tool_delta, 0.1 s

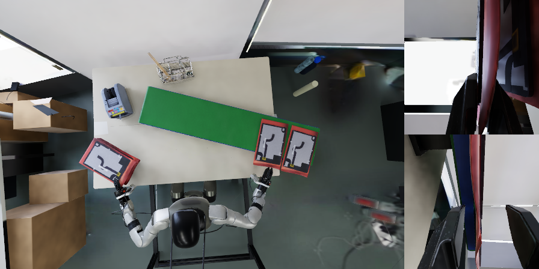R 413 1104 -148, 40 0 92, 1 -100 -1, 40. L -489 1057 -200, -41 1 91, 0 100 -1, 7. Camera 1199, 0 100 6, 100 0 0

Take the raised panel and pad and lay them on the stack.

R499498533501499499499 L502511500495501500513
